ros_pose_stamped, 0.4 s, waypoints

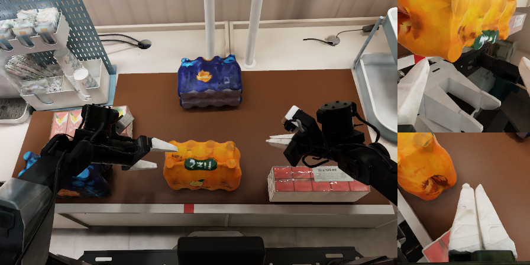R 318 -152 217, 45 63 -63, 79 -61 -4, 0. L 273 133 234, 13 -76 -64, 9 -64 77, 98. Camera -23 3 908, 47 4 -88, -1 -100 -6
right_pose: {position: {x: 0.3182, y: -0.1524, z: 0.2168}, orientation: {x: -0.816, y: -0.389, z: -0.374, w: 0.206}}
right_gripper: {position: 0.0000}
left_pose: {position: {x: 0.2726, y: 0.1329, z: 0.2335}, orientation: {x: 0.904, y: 0.068, z: 0.038, w: 0.421}}
left_gripper: {position: 0.0976}

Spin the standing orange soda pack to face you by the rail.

right_pose: {position: {x: 0.3344, y: -0.1697, z: 0.2253}, orientation: {x: -0.866, y: -0.286, z: -0.386, w: 0.140}}
left_pose: {position: {x: 0.2726, y: 0.0866, z: 0.2412}, orientation: {x: 0.848, y: 0.380, z: -0.143, w: 0.340}}
